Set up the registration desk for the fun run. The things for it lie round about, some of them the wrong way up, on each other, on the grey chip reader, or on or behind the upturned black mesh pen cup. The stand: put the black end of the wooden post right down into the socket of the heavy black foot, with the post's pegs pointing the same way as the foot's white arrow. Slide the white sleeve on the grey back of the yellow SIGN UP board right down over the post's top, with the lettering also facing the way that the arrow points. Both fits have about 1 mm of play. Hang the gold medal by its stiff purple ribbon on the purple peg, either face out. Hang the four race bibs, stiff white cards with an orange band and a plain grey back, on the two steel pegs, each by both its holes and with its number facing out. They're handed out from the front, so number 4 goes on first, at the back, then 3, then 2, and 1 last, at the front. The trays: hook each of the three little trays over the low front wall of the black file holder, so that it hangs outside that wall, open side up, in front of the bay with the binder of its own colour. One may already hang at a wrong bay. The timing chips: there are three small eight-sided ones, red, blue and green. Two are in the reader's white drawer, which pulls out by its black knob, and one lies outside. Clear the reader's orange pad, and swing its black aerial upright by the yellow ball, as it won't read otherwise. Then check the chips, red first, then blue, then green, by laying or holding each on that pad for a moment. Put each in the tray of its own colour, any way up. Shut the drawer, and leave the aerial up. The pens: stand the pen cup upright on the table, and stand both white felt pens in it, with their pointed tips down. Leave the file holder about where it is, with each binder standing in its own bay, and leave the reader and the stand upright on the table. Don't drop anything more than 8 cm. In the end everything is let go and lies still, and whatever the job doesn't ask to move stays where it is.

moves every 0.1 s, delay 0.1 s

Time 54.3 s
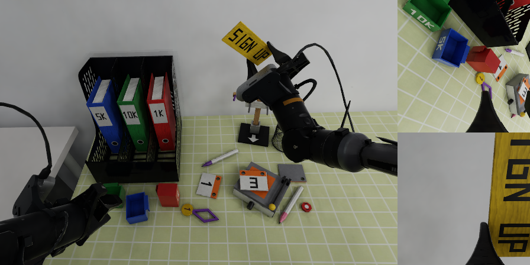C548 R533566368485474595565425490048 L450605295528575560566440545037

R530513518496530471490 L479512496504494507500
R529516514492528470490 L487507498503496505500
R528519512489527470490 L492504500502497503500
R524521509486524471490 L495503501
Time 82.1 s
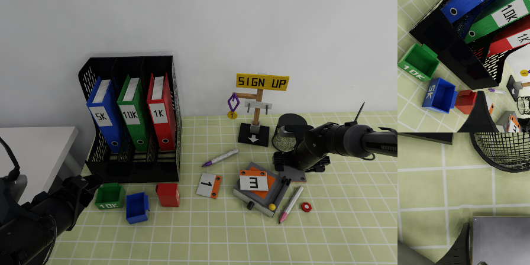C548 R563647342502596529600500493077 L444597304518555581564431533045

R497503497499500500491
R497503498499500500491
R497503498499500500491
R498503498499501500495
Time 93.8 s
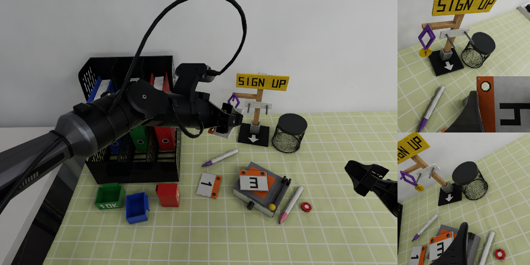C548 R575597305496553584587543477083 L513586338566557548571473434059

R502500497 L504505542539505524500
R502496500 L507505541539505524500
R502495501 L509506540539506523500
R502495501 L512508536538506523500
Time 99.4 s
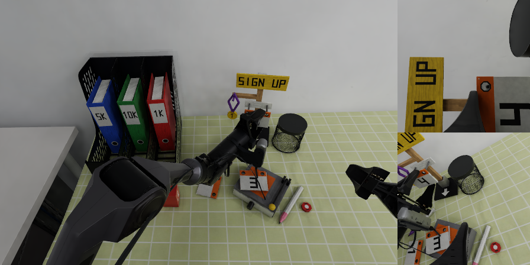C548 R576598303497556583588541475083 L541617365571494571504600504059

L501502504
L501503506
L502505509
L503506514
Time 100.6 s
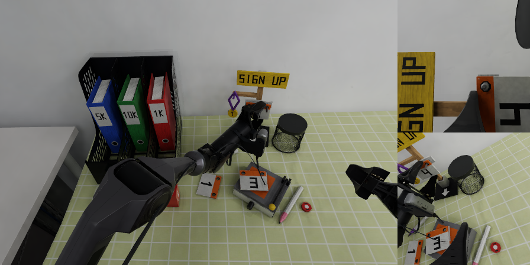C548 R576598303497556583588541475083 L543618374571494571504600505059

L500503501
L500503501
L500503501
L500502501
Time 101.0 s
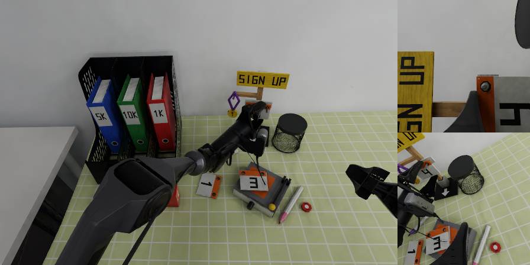C548 R576598303497556583588541475083 L543618374571494571504600504059

hold
hold
hold
hold
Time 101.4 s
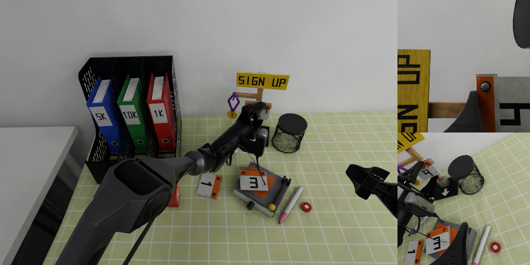C548 R576598303497556583588541475083 L543619375570495571504600503059

hold
hold
hold
L500500500500500500514
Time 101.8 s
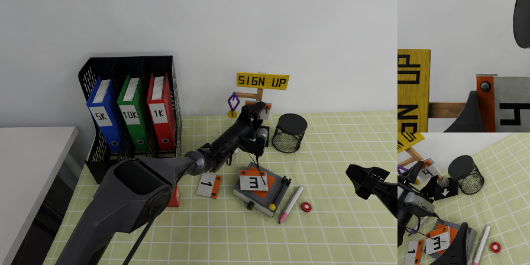C548 R576598303497556583588541475083 L543619375570495571504600503059

L500500500500500500511
L500500500500500500505
hold
hold
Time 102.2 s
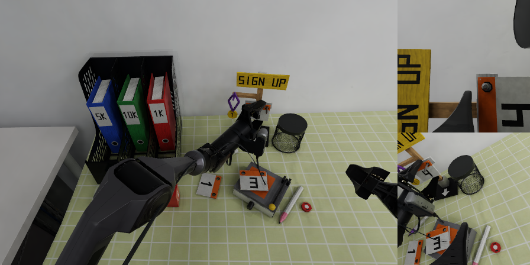C548 R576598303497556583588541475083 L543619375570495571504600503069

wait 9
R494499507495498499500 L493501492
R488498514490496499500 L486501485
R473501526480492498500 L473493479498499499500
R460506534472489496500 L464482479498498499500
R446516537467486494500 L453463486495494498500
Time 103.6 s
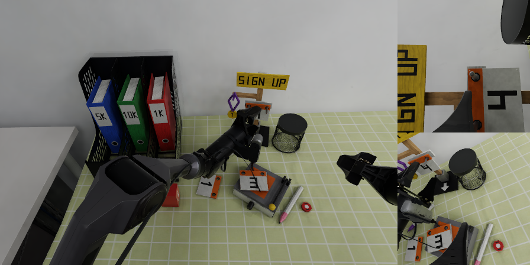C548 R572597310495567574589536473083 L538621370570499571502600499069

R440525536465485493500 L445450494492492498500
R436535529465485492500 L438444496489489498500
R434542522466484492500 L433446495487488498500
R437544511469485492500 L431455487485487499500
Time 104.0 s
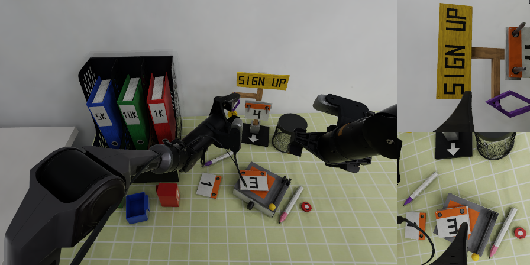C548 R553606324492591541595519476083 L520604368563504577504600491069

R441545505472485492500 L430462481484486498500
R454538498478488494500 L430470473484486498500
R465530494483491495500 L429474468484485497500
R477519493488493497500 L428481461483485496500
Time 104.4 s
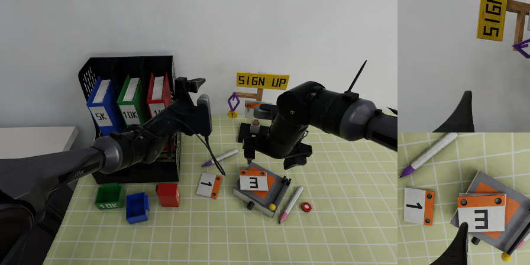C548 R535620328496599512599506486083 L497590362550516585508597477069

R484513493492495498500 L429486457483484496500
R490507493495496499500 L431495451484484495500
R494503493497497499500 L434501446485484496500
R496500494498498500500 L437508442485484495500
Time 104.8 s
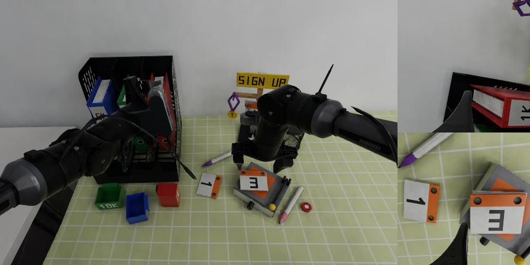C548 R531624328498600505599503489083 L473583348535529589518591463069

R497499495 L440512440485483495500
R497500495 L444520438485483493500
R497499495 L447525436485482493500
R497500496 L453531436486482493500
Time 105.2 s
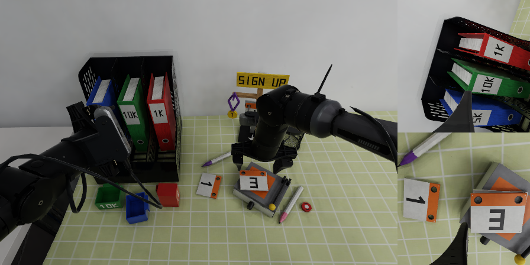C548 R531624327498600504599503490083 L452585329519540589531584455069

R498500497 L457535438487482492500
R499500498 L467532450489485494500
R499500499 L476528462491489496500
L486521475494493497500
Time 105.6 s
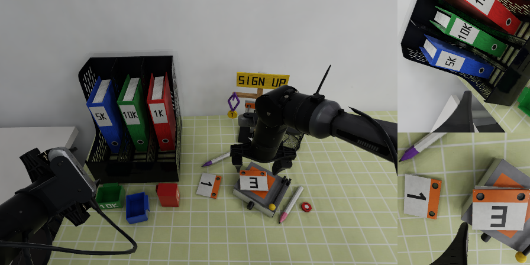C548 R530624326498600503600503491083 L438594309505551586547575453069

L490516482496495498500
L495511489497497498500
L498507494498498498500
L500505497
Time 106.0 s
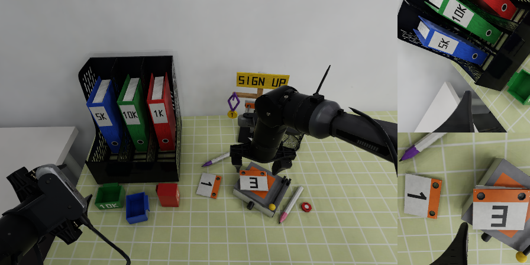C548 R530624326498600503600503491083 L435597305502553585549574454069

L501505498
L501505498
L500504498
L500503499
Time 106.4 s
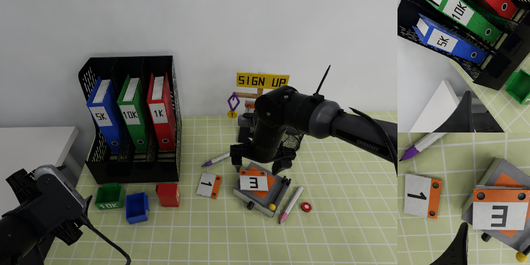C548 R530624326498600503600503491083 L435597304501553585551572454069

hold
hold
hold
hold
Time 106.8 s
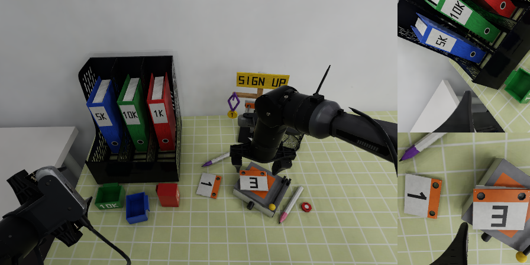C548 R530624326498600503600503491083 L435598304501553585550573453069

hold
R501503500
R501507500499500500500
R501514500498500499500
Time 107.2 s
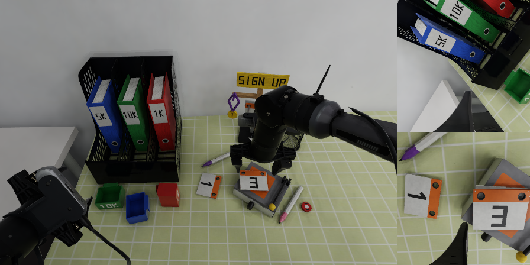C548 R530625326498600503600503491083 L435598304502553585550573453069

R501520499497500498500
R501526500497500498500
R501528500
R500524501498500499500
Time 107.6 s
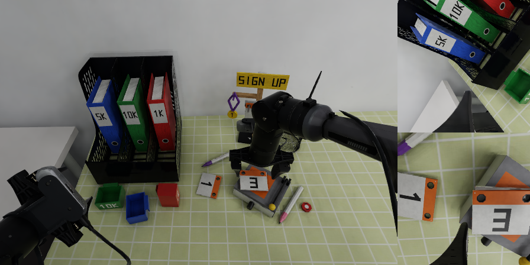C548 R530630326499600500600501491083 L435598304502553585550573453069

R500521501
R500515501
R500512501
R501508501
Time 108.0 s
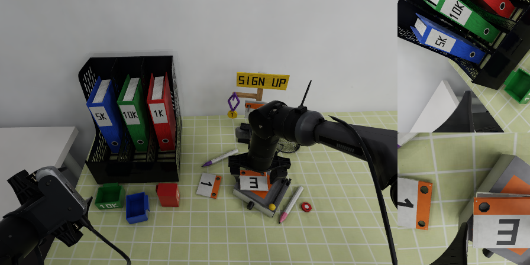C548 R530635326500600499600500491083 L435598304502553585550573453069

R501506501
R501505500
R501504500
R501504500
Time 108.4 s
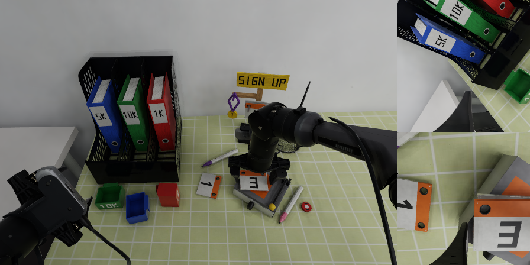C548 R530636326500600499600500491083 L435598304502553585550573453069

R500503500
R500502500
hold
hold
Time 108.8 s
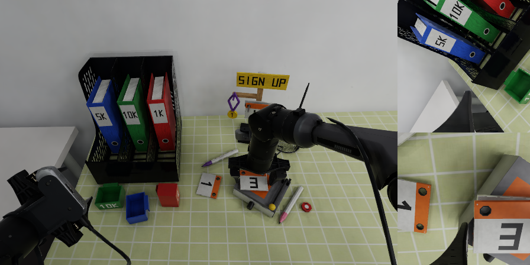C548 R530637326500600499600500491083 L435598304502553585550573453069

hold
R501501501
R501502502
R501502502
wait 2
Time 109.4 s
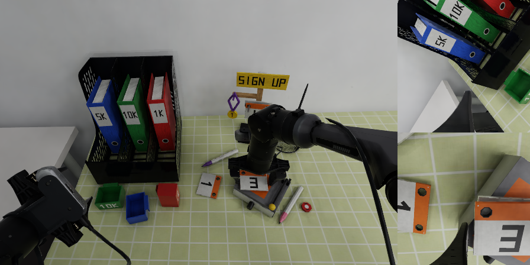C548 R530637326500600499600500492083 L435598304502553585550573453069

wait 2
R501499501
R501499501499501500500
R501499501
hold
R500498501
R500497501
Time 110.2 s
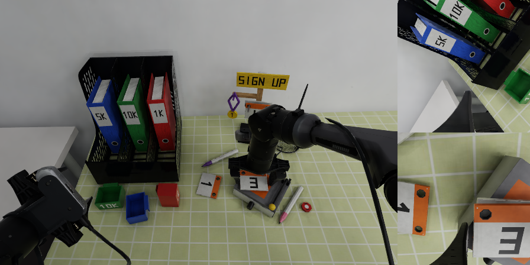C548 R530638326500600498600500491083 L435598304502553585550573453069

hold
hold
hold
hold
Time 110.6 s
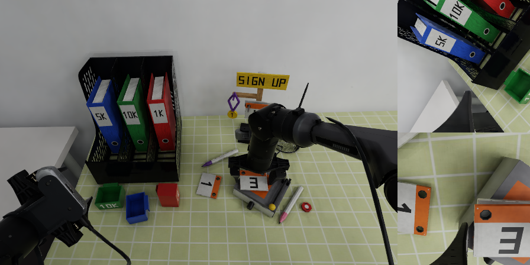C548 R530637326500600498600500491083 L435598304502553585550573453069

hold
hold
R500500500501500500495
R500500500501500500495
R500500500500500500491
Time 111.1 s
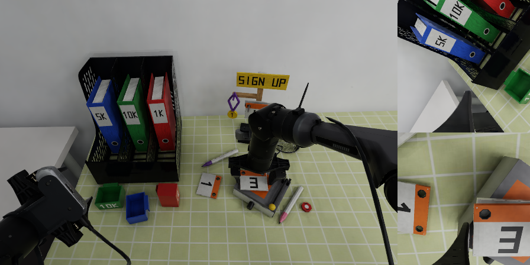C548 R530637326500600498600500491080 L435598304502553585550573453069

R499500500500500500491
R500500500500500500491
R500500500500500500491
R500500500500500500495
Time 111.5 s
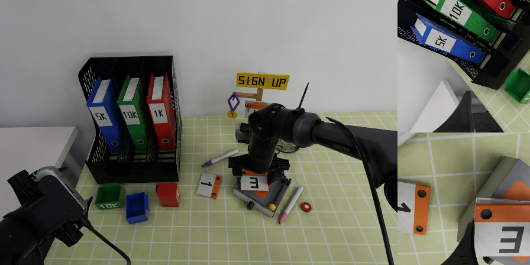C548 R530637326500600498600500491072 L435598304502553585550573453069

R500500500500500500495
R500500500500500500495
R500500500500500500505
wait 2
R500495500
R500490500
R500485500
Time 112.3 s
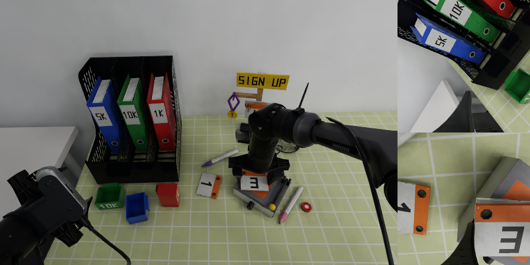C548 R530637326500600498600500491072 L435598304502553585550573453069

R500482500
R500482500
R499485500
R499490500
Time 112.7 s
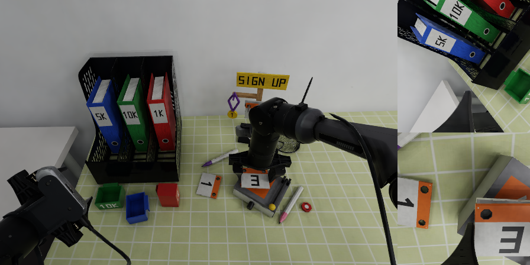C548 R530633326500600497600499491072 L435598304502553585550573453069

R499493500
R499494500
R499494501
R499494501
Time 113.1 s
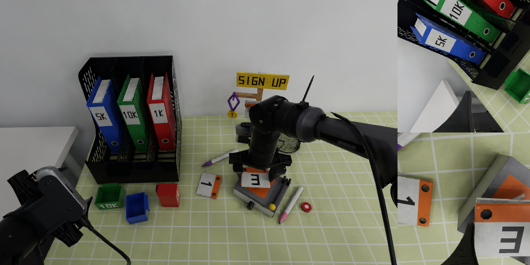C548 R530632326500600497600499491072 L435598304502553585550573453069

R499496500
R500498500
hold
hold
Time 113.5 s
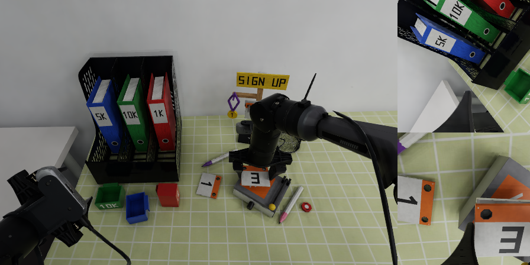C548 R530631326500600498600500491072 L435598304502553585550573453069

hold
R497490499502499502500
R495481498505498504500
R483481495509495511500
R472488492511491517500
R459494490516488523500
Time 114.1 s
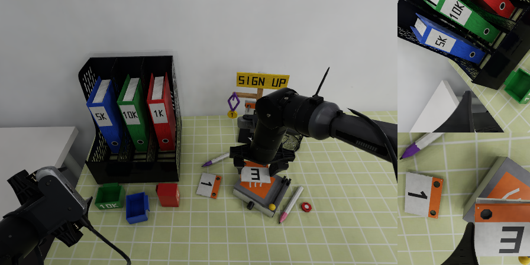C548 R527625325491599506599510494072 L435598304502553585550573453069

R453496489521488527500
R459491491526491526500
R467487494530494525500
R480483504533499520500
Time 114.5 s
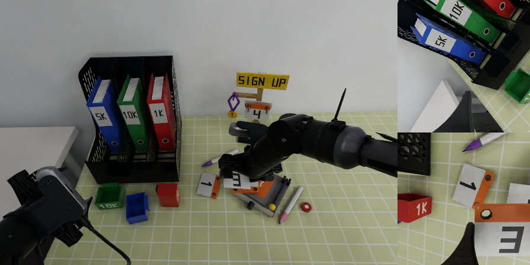C548 R515623321465591523594534509072 L435598304502553585550573453069

R490481513535504517500
R502479528536510511500
R510478538537514506500
R517480549536519499500
